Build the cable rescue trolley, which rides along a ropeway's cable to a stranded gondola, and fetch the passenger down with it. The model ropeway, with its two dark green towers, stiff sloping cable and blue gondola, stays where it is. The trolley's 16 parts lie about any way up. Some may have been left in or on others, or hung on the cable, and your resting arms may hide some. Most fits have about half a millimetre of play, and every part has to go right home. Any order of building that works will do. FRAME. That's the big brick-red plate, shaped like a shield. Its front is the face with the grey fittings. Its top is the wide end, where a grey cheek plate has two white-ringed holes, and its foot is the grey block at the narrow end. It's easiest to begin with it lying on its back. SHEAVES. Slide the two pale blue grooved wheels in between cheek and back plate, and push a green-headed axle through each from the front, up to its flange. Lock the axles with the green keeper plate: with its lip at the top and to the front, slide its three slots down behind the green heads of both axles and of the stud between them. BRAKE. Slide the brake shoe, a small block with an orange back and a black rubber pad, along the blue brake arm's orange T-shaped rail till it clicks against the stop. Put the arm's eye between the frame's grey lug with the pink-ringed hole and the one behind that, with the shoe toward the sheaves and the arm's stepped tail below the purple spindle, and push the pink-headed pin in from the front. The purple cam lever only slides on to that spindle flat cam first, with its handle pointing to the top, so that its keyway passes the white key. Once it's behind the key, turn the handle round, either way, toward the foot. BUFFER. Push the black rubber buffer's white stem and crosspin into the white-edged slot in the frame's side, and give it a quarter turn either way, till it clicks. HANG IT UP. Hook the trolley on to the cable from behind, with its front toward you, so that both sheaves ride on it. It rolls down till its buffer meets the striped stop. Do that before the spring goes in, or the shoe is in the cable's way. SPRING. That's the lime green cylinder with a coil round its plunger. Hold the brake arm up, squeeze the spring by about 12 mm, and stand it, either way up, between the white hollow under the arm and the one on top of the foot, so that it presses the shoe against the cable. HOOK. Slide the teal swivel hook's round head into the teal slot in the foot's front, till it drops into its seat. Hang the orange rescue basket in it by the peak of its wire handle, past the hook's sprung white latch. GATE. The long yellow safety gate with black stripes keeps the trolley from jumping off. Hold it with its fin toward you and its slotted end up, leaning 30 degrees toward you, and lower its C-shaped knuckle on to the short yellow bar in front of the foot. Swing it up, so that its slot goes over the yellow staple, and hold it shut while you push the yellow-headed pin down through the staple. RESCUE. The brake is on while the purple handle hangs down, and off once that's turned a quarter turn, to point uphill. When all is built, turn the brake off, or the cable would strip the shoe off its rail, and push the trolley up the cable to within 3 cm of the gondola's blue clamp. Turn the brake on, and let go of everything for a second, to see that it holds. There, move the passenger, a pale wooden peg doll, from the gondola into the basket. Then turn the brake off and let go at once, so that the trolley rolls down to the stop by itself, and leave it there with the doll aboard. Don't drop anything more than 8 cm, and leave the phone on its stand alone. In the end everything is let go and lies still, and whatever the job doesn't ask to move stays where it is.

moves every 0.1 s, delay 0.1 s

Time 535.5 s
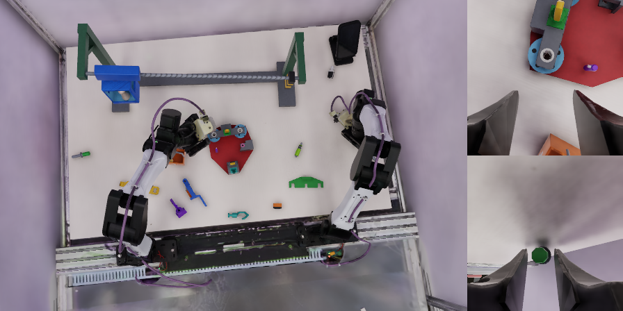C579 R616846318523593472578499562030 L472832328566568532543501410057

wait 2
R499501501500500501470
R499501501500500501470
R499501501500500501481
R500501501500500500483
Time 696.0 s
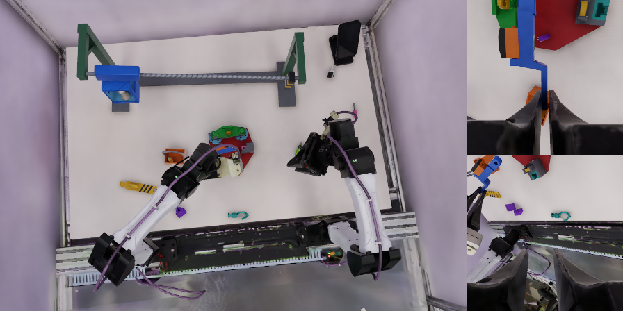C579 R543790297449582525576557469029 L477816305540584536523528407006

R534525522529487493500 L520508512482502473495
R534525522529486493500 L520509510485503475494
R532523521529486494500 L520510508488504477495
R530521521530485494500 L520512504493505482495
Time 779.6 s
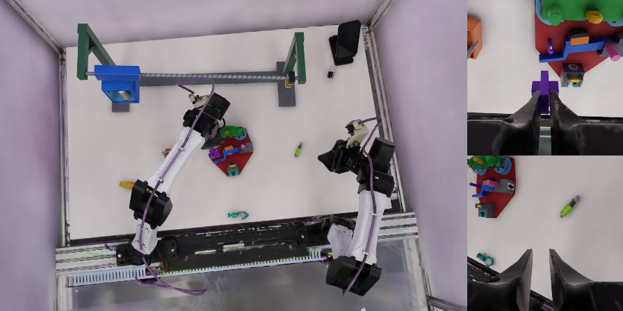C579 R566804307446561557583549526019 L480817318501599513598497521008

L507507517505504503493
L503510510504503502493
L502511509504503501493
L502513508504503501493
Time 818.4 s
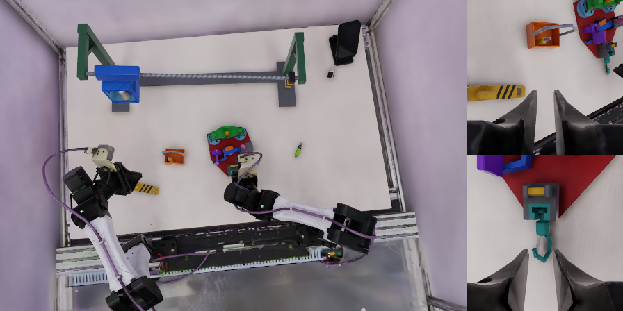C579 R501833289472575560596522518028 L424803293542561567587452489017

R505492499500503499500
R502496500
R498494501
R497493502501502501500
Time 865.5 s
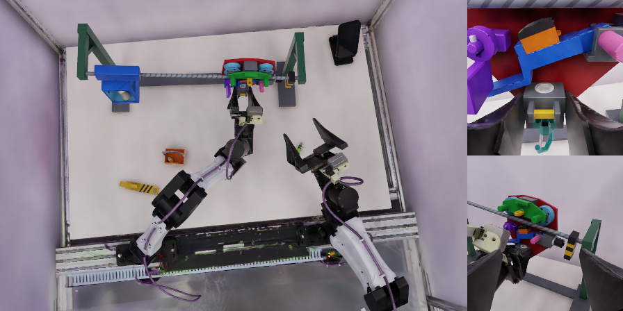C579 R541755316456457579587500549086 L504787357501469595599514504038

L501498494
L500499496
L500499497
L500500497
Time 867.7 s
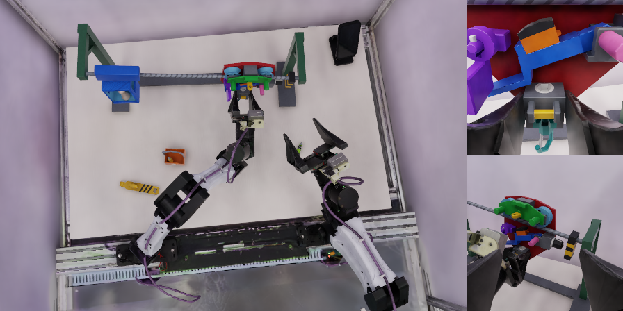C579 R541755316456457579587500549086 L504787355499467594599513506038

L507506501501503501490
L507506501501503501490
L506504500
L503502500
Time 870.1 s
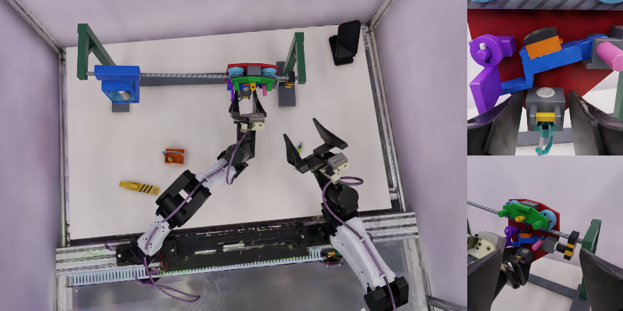C579 R541755316456457579587500549086 L507785354503462592599511501046

L494513505495497503500
L494513506495497503500
L494513505495497503500
L495518492492497503500
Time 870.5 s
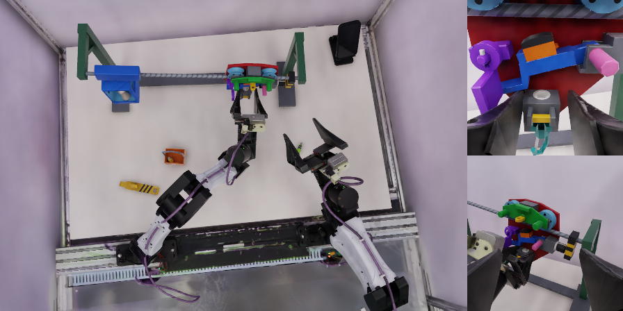C579 R541755316456457579587500549086 L507786354504462592599511501046

L496520480490498503500
L495520472489498502500
L497507475493499500500
L497491476497499496500
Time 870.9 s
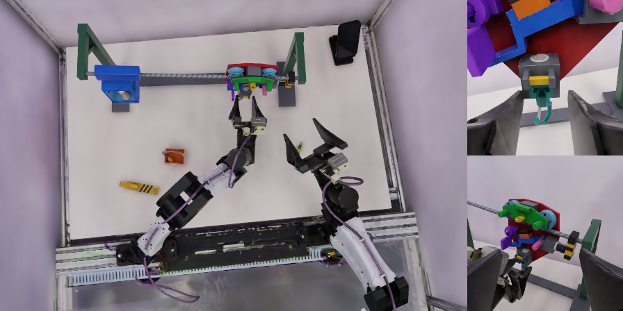C579 R541755316456457579587500549086 L506796351503472596598519502046

L497488479498500495500
L496492478497500496500
L496494480497500496500
L495492483498500496500
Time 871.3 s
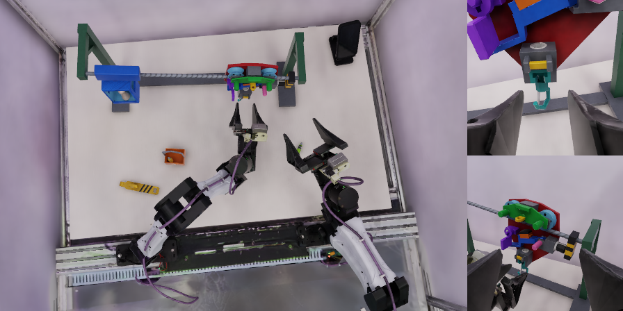C579 R541755316456457579587500549086 L507796345503476597598518501046

L495492485498499496500
L495493486498499496500
L496493486498499496500
L496493486498500496500
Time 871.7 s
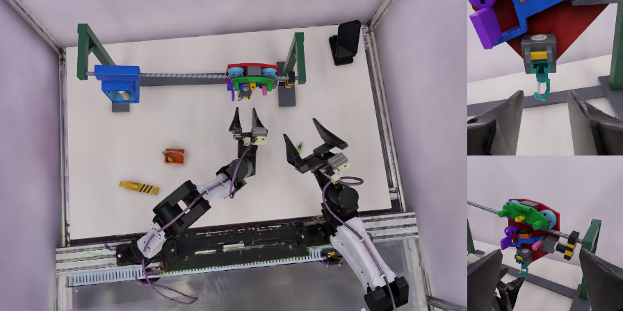C579 R541755316456457579587500549086 L507797342503478598598518501046

L495491489499500496500
L495490491500500496500
L495489493500500496500
L496490494500500496500
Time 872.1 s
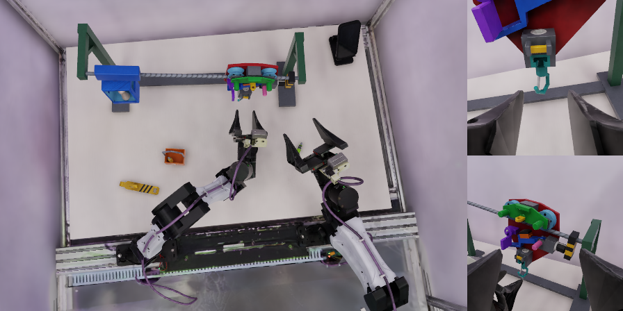C579 R541755316456457579587500549086 L507798341503480598598518501046

L496489494500500496500
L496489494501500496500
L497489494501500497500
L498493496
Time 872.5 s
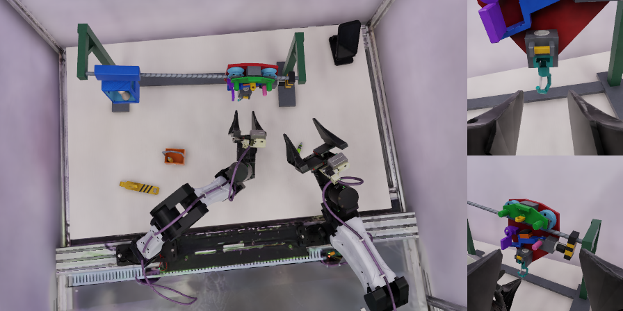C579 R541755316456457579587500549086 L506796340502480598599516501046

L499498498
hold
L500502501
hold
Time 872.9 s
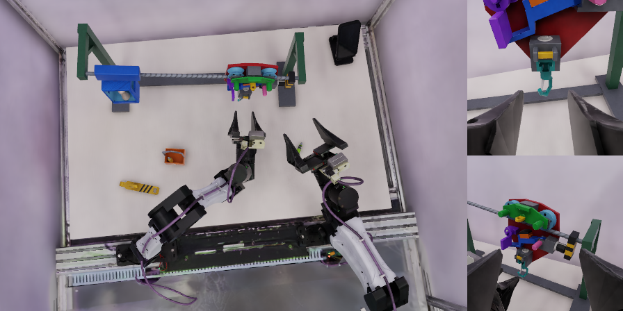C579 R541755316456457579587500549086 L505795339502479598599515501046

hold
R502511501493503500460 L485501502497503494460
R504521502486505500460 L471501503495506488460
R504522503485505499464 L471499503495506488473
R508528505481508500490 L469492507495508483500
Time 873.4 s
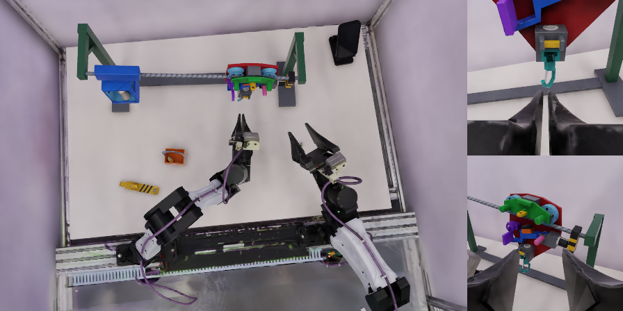C579 R541759315455463581587502549044 L499796338503483599600509498003

R510531507478511500494 L474494507494510480500
R511531505475512501500 L481504506491514480500
R514529504474513501500 L487505508489514478500
R517529504474514501500 L498505508489516477500
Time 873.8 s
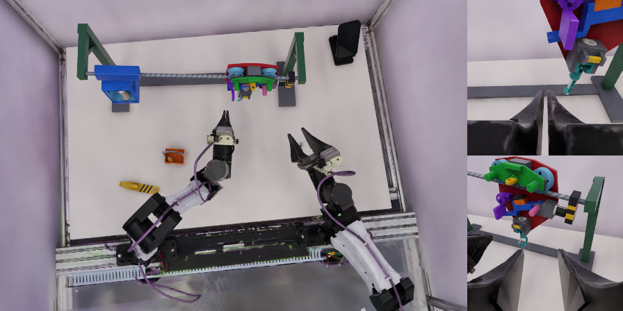C579 R541769317460483590591509541039 L490792340506487599599488492003

R517532503474514501500 L505508507488516478500
R515534502473514501500 L507510506487516478500
R514536503473514501500 L506510507487516478500
R514536503473515501500 L505507507487516477500
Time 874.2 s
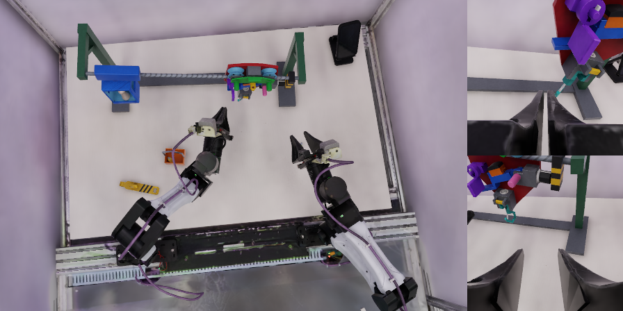C579 R544779317470506595594517529039 L490793342517494598592465482003

R516536503473515501500 L505504507488515476500
R515535501474515501500 L505502506489515476500
R515533501474514501500 L506499505489515476500
R515532501475514501500 L506497506490515476500
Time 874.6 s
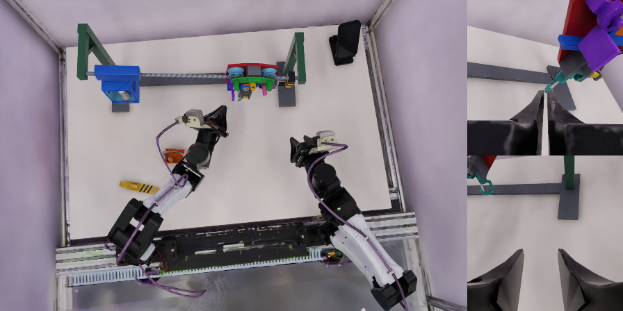C579 R546791318480533592597520514039 L489795344527500596579443477003

R516532501475515501500 L505494506490515475500
R515531500475515501500 L506491506491515475500
R514530499476514501500 L506490507491515474500
R513529499476514501500 L507490508491515475500
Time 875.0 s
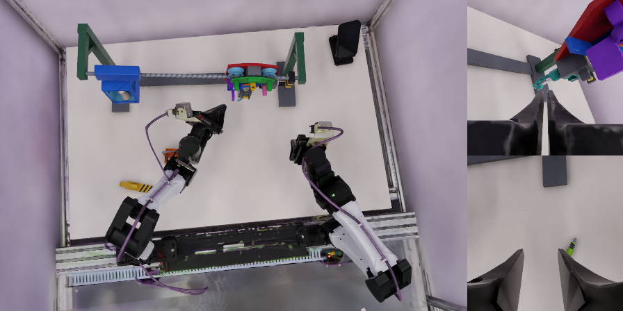C579 R549803319491556582598520497039 L489795345538502592561424477003

R512529499476514501500 L507491509491515475500
R511527498476513501500 L507495511491515475500
R510527498476513501500 L506499511490515475500
R510528498476512501500 L505497511491515475500
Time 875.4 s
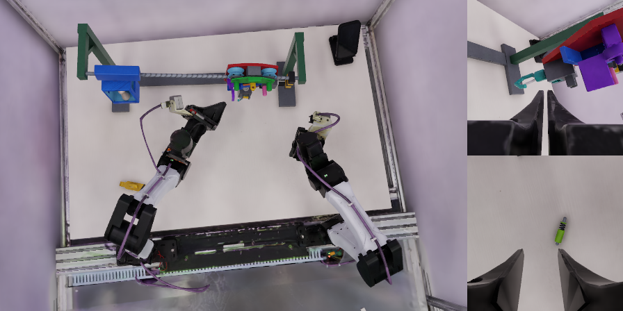C579 R552814319501576565597515482039 L489794347549502587539410480003

R510529497476512501500 L505492510492515475500
R507517497483509501500 L505488508497511481500
R507515496485509501500 L504487508498510482500
R506511497487509501500 L503488507499509483500
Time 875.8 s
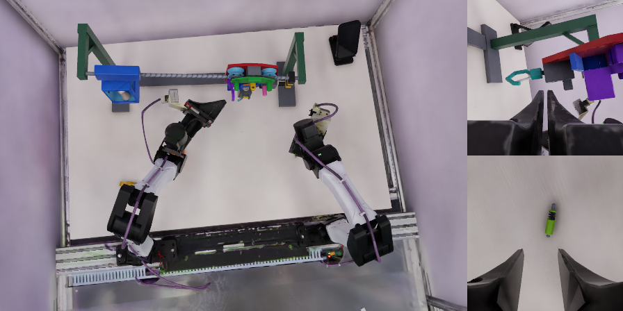C579 R554823319506587549596509472039 L490794348556501583520403487003

R507512499486509501500 L502490509499509484500
R506509499489507500500 L500492509500506488500
R506507498490506500500 L500493508501504492500
R505503498492506500500 L500491507503503496500
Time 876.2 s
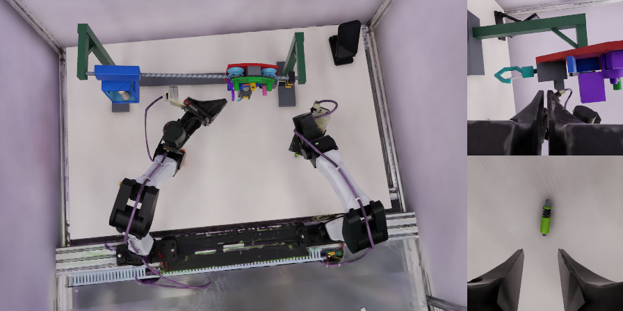C579 R555828318508593537594505466039 L490794349561497579507401491003

R505503500492506500500 L499492507504502497500
R506504499492506500500 L499494508504501499500
R506505498492506500500 L498496508504500499500
R506504498492506500500 L498497507503500500500
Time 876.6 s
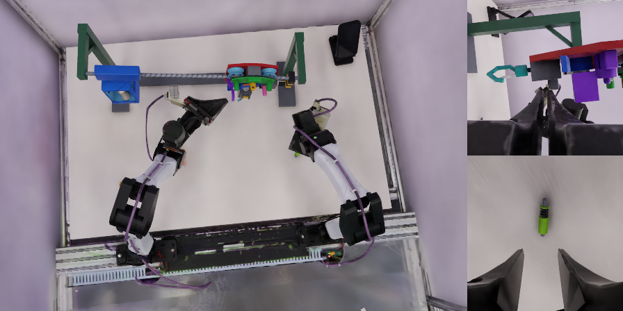C579 R555831318509595529593503463039 L491792349563494578503401490003

R505503499493506500500 L499499504
R504500499495505499500
R504497499497504499500
R504495499498503499500
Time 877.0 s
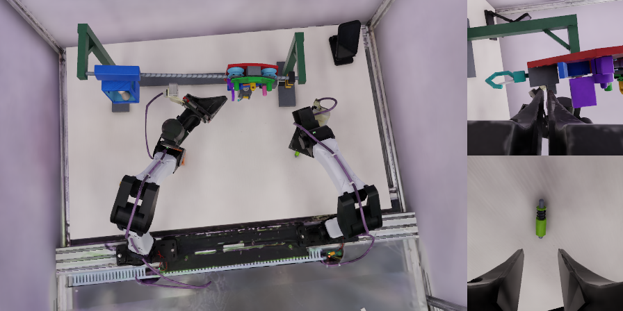C579 R555833318510597524592501461039 L490791350563493578503401488003

R504494499499503499500
R504494499499503499500
R504495499499503500500
R504495500
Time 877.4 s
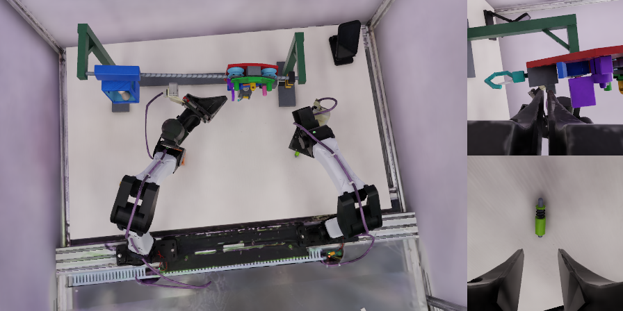C579 R555832318510597524592500460039 L490791350563493577503401488003

R504497500
R502498499
hold
hold
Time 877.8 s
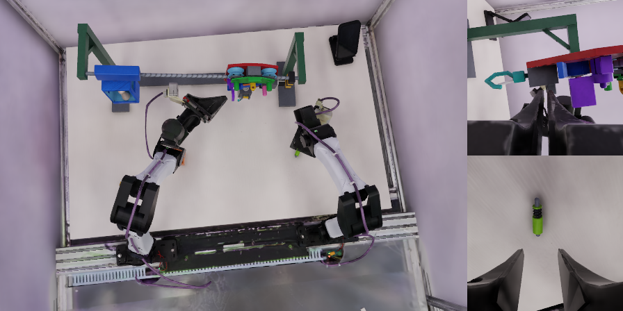C579 R556832318511597523591500458039 L490791350563493577503401488003

hold
hold
R514500503497500501500
R528500504494500502500
R536501505492499503500
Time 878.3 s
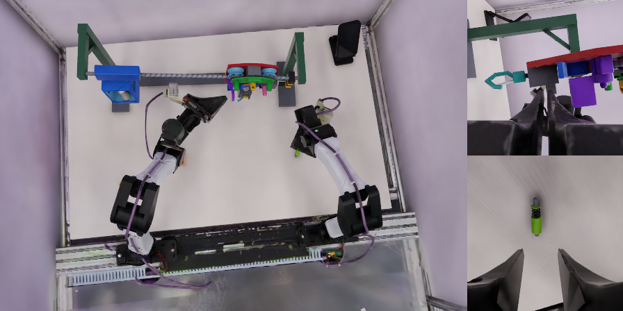C579 R558831318510597522590500456039 L490791350563493577503401488003

R527503502492497503500
R510506497487494505500
R498507496482493508500
R489507497478494511500
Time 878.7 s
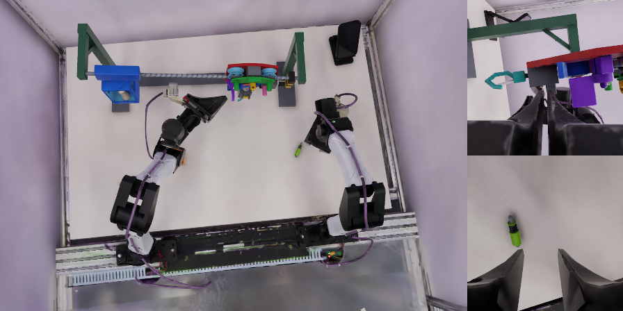C579 R567831321508599515588500453039 L490791350563493577503401488003

R484508495474495513500
R481506489473496513500
R480504485475496512500
R483502482477496511500
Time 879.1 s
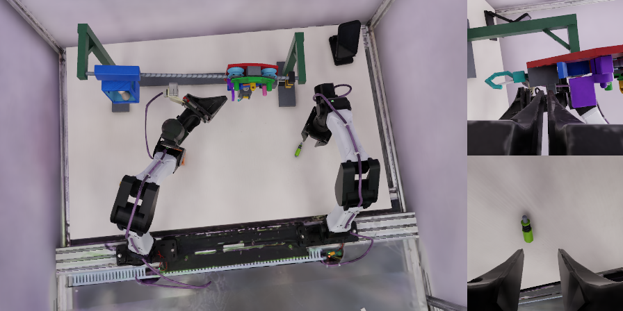C579 R563833325498600496589500455039 L490791350563493577503401488003

R485500482480497510500
R486500484482497509500
R487500486483497508500
R487500487483497508500
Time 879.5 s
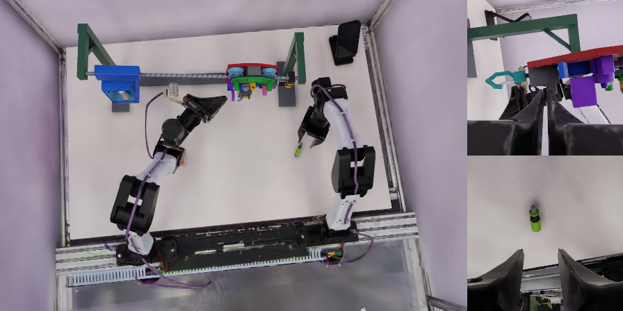C579 R559833323490598481589500455039 L490792350563493578504401488003

R489500488485497507500
R492500487488497506500
R495499486491498504500
R496499488493498503500
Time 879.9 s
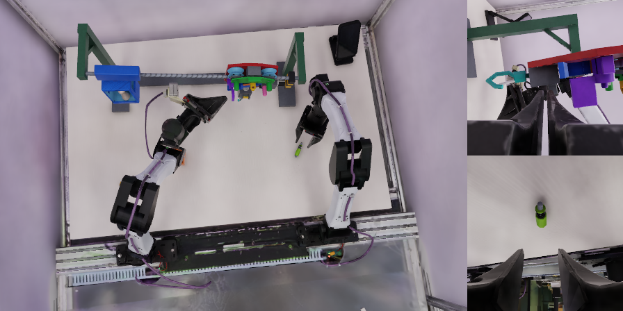C579 R557834323487595472589499455039 L490792350563493578504401488003

R497499490494498503500
R497500491495498503500
R498500492496498502500
R498501494497498502500
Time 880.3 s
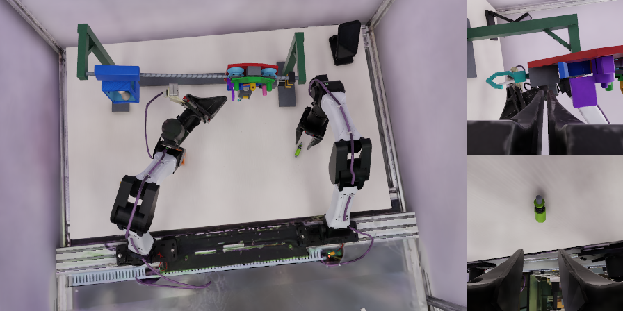C579 R557833321485594469590500456039 L490792350563493578504401488003

R499501496
R499502498
R500501499
hold
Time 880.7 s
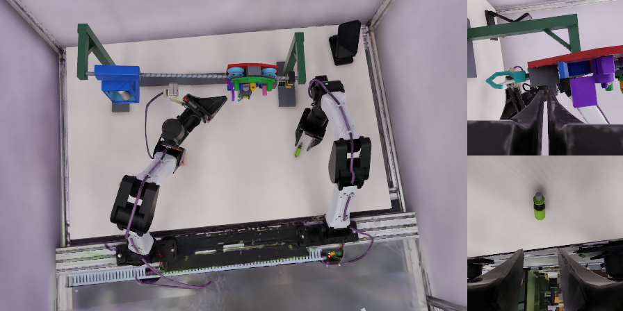C579 R557833320484593467590500457039 L490792350563493578504401488003

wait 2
R498512497500500499492
R496521494500500499492
R495528493500499500494
R495527495
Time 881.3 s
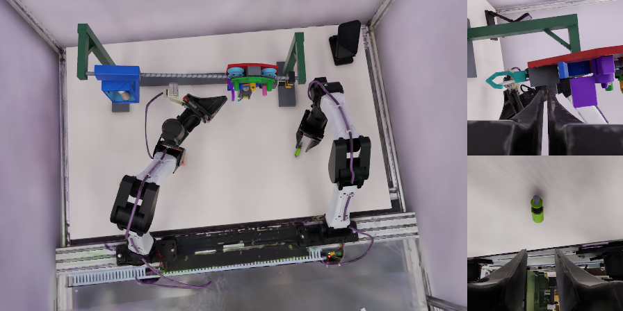C579 R556837318484592464591499458031 L490792350563493578504401488003

R495524500
R495521501
R495519501
R495517501
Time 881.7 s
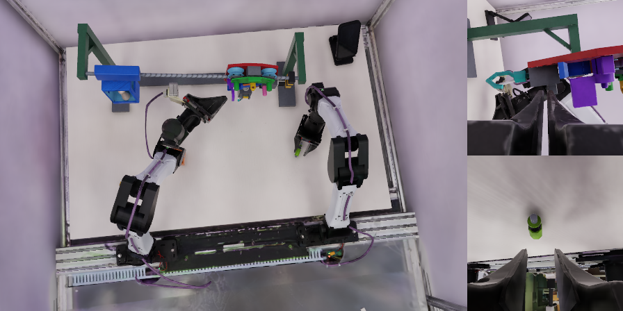C579 R556842317484592465591499458031 L490792350563493578504401488003

R496516501
R496513501
R497513500
R496513499
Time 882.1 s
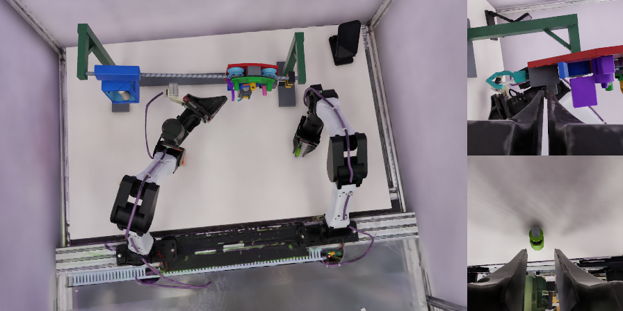C579 R555844317484593465591500459031 L490792350563493578504401488003

R496512499
R496510499
R497508500
R497506500
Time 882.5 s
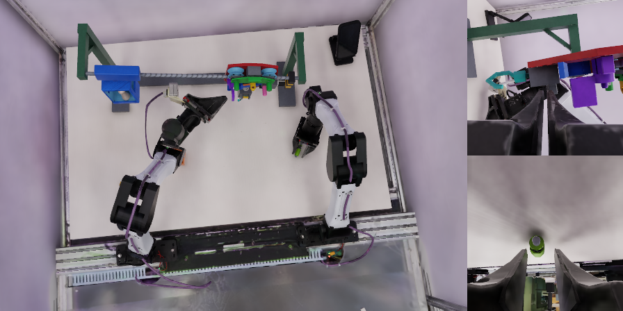C579 R555846317484593466591500459031 L490792350563493578504401488003

R497506500
R498505500
R498505499
R498503500
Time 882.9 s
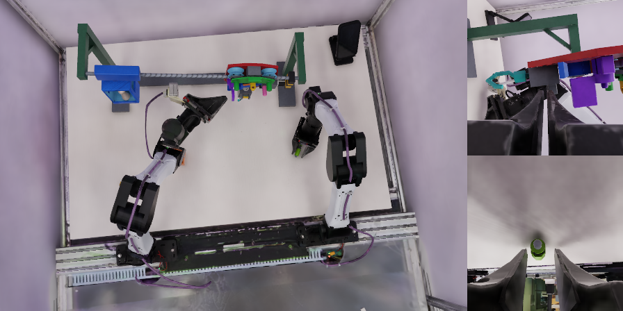C579 R555847316484593466591500459031 L490792350563493578504401488003

hold
hold
hold
hold
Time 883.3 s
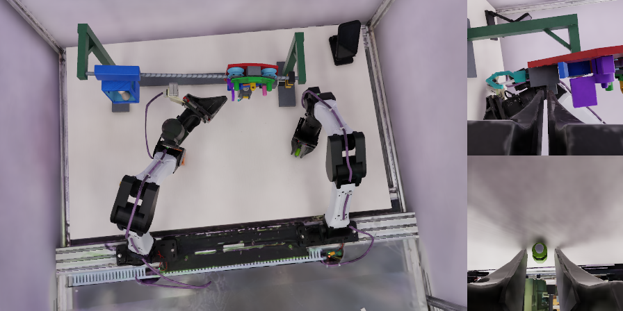C579 R555848317484593466591500458031 L490792350563493578504401488003

hold
R502499501
R503498502
R503498502
R503498502
R503498502
R503498502
R502498502
R502498502
R501498502
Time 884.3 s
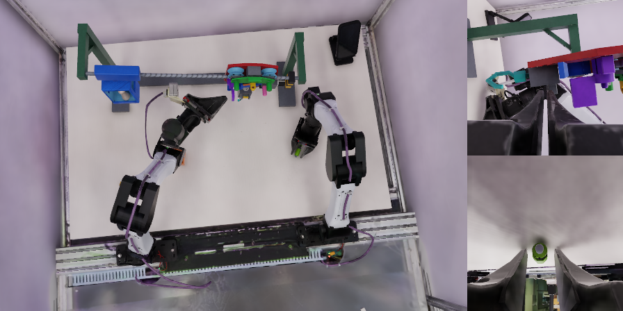C579 R554848317484593466591500458031 L490792350563493578504401488003

R501498501
R501498500
R502499499
R501499500
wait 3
R501499500500500499469
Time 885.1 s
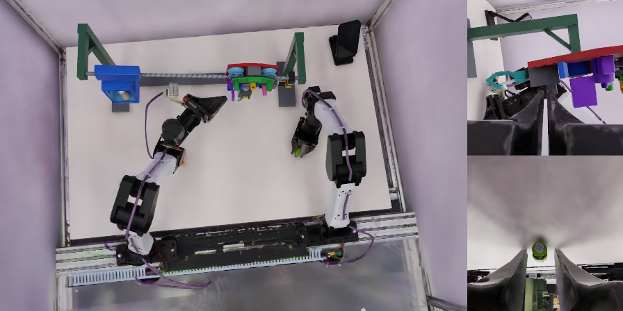C579 R555847317484593466591500458031 L490792350563493578504401488003

R501499500500500499469
R500499500500500499481
R500500501500501500488
R500500501500501500488
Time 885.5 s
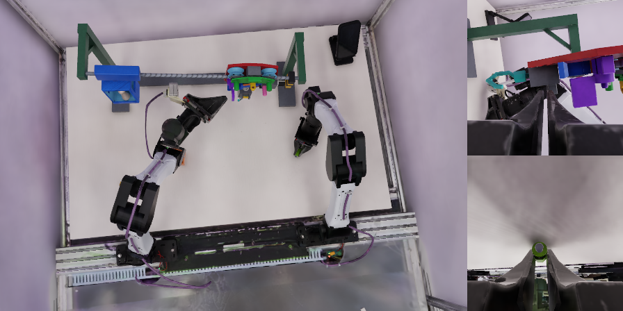C579 R555847317484593466591500458013 L490792350563493578504401488003

R500500500500500500488
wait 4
R500479499500501500490
R500457499500502500490
R498454498501509500490
R496457497502516500490
R493469493501523501490
